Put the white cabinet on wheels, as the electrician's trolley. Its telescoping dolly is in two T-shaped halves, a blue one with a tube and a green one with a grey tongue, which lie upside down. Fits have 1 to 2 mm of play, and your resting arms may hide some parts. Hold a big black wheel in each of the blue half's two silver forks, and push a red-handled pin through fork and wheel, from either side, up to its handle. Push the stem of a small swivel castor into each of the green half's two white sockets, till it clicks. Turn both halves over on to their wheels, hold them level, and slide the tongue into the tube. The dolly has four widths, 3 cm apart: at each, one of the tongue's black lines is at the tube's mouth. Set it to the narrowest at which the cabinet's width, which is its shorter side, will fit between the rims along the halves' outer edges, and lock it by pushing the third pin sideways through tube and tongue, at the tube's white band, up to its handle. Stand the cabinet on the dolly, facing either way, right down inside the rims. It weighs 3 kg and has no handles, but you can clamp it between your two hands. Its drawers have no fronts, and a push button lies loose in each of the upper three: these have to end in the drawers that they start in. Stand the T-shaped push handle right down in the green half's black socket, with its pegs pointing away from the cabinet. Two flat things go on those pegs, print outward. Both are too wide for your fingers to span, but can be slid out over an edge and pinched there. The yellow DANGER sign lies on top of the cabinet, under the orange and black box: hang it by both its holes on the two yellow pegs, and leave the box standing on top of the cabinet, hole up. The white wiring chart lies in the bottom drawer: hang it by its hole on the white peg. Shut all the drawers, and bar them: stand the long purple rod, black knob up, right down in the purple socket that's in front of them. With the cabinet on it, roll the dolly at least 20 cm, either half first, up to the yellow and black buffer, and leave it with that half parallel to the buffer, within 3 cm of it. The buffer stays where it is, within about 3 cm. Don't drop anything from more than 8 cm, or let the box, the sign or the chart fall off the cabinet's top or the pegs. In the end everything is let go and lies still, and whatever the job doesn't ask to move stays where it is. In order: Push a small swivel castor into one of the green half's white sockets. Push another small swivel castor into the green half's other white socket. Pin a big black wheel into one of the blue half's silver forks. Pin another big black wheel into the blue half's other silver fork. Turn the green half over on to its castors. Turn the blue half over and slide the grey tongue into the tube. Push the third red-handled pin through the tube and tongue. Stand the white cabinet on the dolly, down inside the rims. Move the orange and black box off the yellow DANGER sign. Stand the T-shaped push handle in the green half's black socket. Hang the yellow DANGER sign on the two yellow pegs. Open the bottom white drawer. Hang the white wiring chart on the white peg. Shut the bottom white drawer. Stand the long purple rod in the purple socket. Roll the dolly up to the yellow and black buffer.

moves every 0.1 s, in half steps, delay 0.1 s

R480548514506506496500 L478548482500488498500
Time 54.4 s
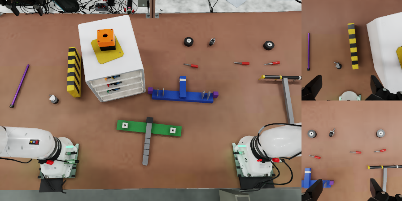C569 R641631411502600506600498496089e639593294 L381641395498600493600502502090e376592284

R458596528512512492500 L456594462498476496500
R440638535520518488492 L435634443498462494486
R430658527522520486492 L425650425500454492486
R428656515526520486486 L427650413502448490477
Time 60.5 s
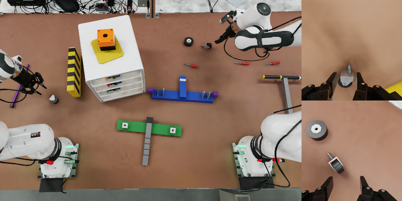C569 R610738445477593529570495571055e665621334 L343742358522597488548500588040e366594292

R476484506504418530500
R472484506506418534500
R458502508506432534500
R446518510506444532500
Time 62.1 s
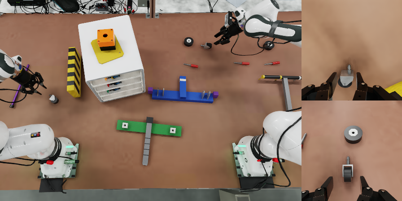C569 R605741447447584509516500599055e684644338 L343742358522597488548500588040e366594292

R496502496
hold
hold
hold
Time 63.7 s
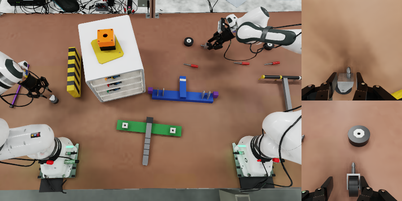C569 R597751444444582508516502599055e682649342 L346752356523597489547499588040e366595298

R496528526502504494500 L506540504
R494530526502504494500 L506540504
R492530526502504494500 L506540502
R496528526502504494500 L504536502
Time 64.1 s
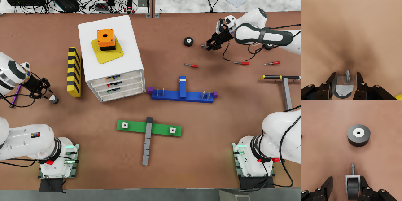C569 R595753445444582507516502599055e681650343 L347754356524597489547499588040e365596301

R498522524502504494500 L504532502
R502518524502504494500 L502526502
R504516524502504494500 L502524504
R506514522502504492500 L502522504
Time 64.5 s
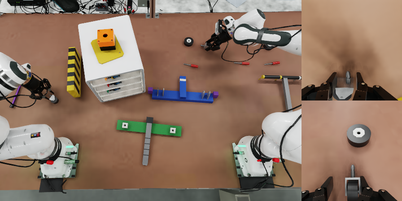C569 R594755445444582507516502599055e680652344 L347756356523597488547499588040e365597303

R504514522502504492460 L502522504498500500461
R502512520502504494460 L502520504498500500461
R500508514502502496460 L500516504498500500461
R502506508502502498464 L498508506500500500477
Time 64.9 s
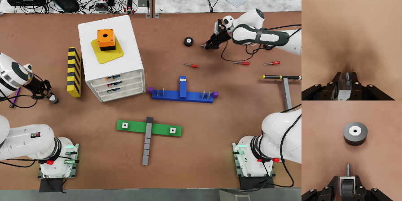C569 R595756447446584509517501599032e679652345 L348758356523597488547500588017e365598304

R504504502500500498471 L498502506500500500489
R504504498500500500471 L498502504500500500490
R504504498500500500471 L498502504500500500490
R504504498 L498502504
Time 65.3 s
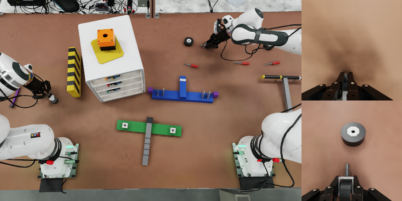C569 R594756448446584509518500598029e678652345 L348758356523597488547500588010e365598305

R504504498 L498502504
R504504498 L500502502
R504504498 L500502502
R504504498
R504504498
R504504498
R504504498
R504504498
R504504498
R504504498
R504504498
R504474498 L500474500
R504446498 L500444500
R488408464 L506400504500500496490
R473372426 L514358504500500494490
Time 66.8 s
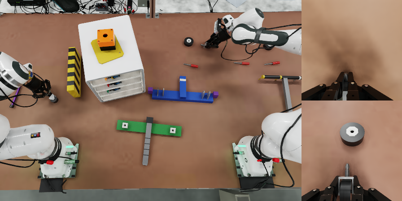C569 R595754449446584510518500598029e678651345 L348757358523597488548499588010e365597304

R455372372498498488490 L532320510502500490490
R450388326496498474490 L548300516504500488490
R450418296496498458490 L566298519504500488490
R454444284496498448490 L576306519502500490490
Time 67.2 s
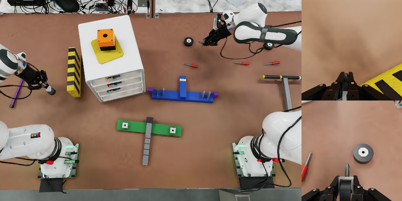C569 R585738438445583510518500598029e679639339 L353737364531595490548494588010e368593290

R464460284497500440490 L586322519500502490490
R474470290499502438490 L594334519500500490490
R478474300501504436490 L604344521500500488490
R480478306503504434490 L614350521502498486490
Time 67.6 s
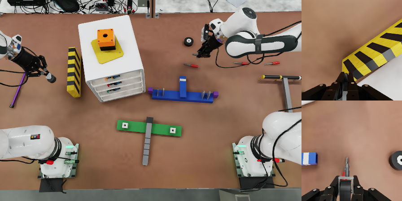C569 R571731410463593507516499599029e666617328 L367712370537592491549489586010e372591276

R484482310503504432490 L624356517502498484490
R486486314503504432490 L630362511502498484490
R486488320505506432490 L636372501502498484490
R486490326505506434490 L640380493502496484490
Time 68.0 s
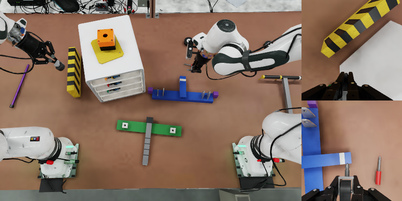C569 R560726381487599505513497599029e648601314 L388693377545589493549482585010e373591271

R486494332505506434490 L646392481502496484490
R481496336505506436490 L650400473502496484490
R471490338505506440490 L652412461502498484490
R457482340503504444490 L652422453502498486490
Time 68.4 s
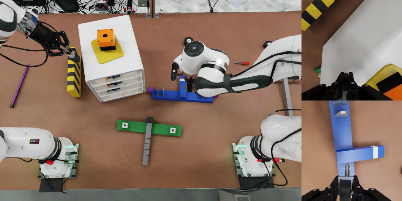C569 R553726354516599505512493599029e630596302 L413679378554584494548475584010e375592266

R451482342500504448490 L653438443504496486490
R443490337494504450490 L653450439504494486490
R442506335488504454490 L649470425506494486490
R440518335484506454490 L643484413506494486490
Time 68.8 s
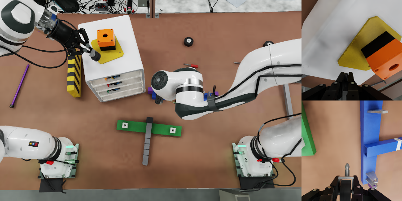C569 R545722328541591510510484598029e618601306 L441671373562578495547469583010e376592262

R443536347486506464490 L633496401506492486490
R447546362488504474490 L627504393506492486490
R465554402492502484490 L617510387506492488490
R481552438494502490490 L609512383506492488490
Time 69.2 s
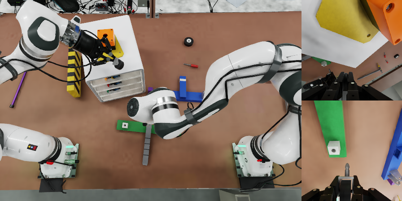C569 R535728305554584506510487599029e600613315 L467672361570571496543462582010e376593257

R496540472496502492490 L585508391506492490490
R502528490498502494490 L565504403506494492490
R502518496 L539496424506494494490
R502512494 L523490442506494494490
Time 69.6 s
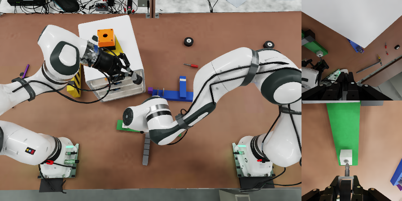C569 R533737300557582504510488599029e593620318 L486675346574567498541458581011e375594253

R502504492 L506484462506494496490
R502496490 L496482472504494498490
R502492490 L490480478504496498490
R502490492 L490480478504494498490
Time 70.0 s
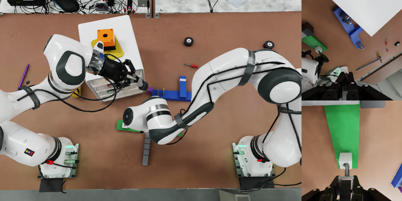C569 R533739300557582504510488599029e592621319 L491675340576565498539457581011e374595251

R502490492 L492480476504494498490
R504490492 L492480474504494498490
R504492494 L488480478504496498490
R506492496 L482482484504494500490
